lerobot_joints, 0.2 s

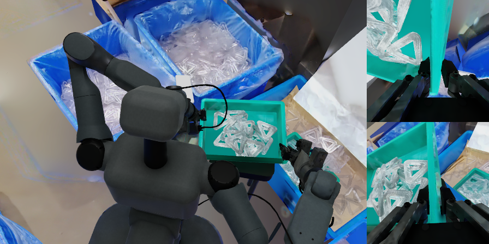R joints -160 54 121 127 90 -34 -35, 279 -420 558, 75 33 -58, 16 -93 -32, 17. L joints 117 70 -107 -129 -12 30 56, 332 -93 546, 42 -30 -85, -10 92 -38, 17. Camera -434 -190 1720, 53 13 -84, 23 -97 0
{"right_j1.pos": -159.8, "right_j2.pos": 54.3, "right_j3.pos": 120.8, "right_j4.pos": 127.4, "right_j5.pos": 90.0, "right_j6.pos": -34.3, "right_j7.pos": -34.7, "right_grip.pos": 17, "left_j1.pos": 116.8, "left_j2.pos": 70.0, "left_j3.pos": -106.8, "left_j4.pos": -128.9, "left_j5.pos": -12.5, "left_j6.pos": 30.0, "left_j7.pos": 56.2, "left_grip.pos": 16}

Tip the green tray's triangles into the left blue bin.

{"right_j1.pos": -159.2, "right_j2.pos": 53.9, "right_j3.pos": 120.9, "right_j4.pos": 127.8, "right_j5.pos": 90.7, "right_j6.pos": -33.4, "right_j7.pos": -33.9, "right_grip.pos": 0, "left_j1.pos": 115.5, "left_j2.pos": 68.9, "left_j3.pos": -106.1, "left_j4.pos": -129.5, "left_j5.pos": -12.5, "left_j6.pos": 29.9, "left_j7.pos": 55.7, "left_grip.pos": 0}
